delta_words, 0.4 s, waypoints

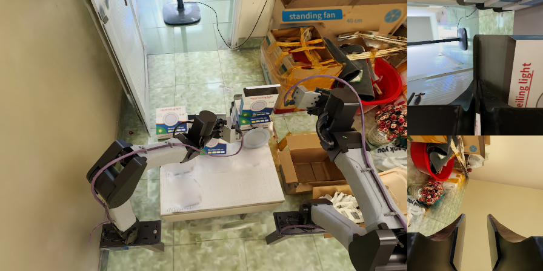R 418 590 491, 29 28 91, 13 -96 25, 29. L 15 749 526, 44 43 79, 0 88 -48, 3. Camera 896, -2 86 51, 100 2 0

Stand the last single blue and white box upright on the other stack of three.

R right 0 tipaway 0 open 1 L right 5 up 27 near 45 tipaway 6 ccw 2 tipright 1 close 3
